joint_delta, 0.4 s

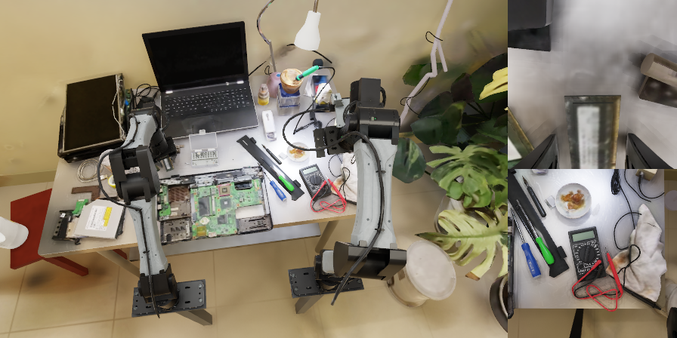R joints -12 77 99 -85 -6 -12, 273 -269 318, 46 0 -89, 3 -100 1, 98. L joints 3 143 121 -69 0 -15, 475 256 13, -2 -1 -100, 32 -95 0, 43. Camera -165 -22 972, 51 -3 -86, -11 -99 -2

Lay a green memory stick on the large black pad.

L500501497499497504485
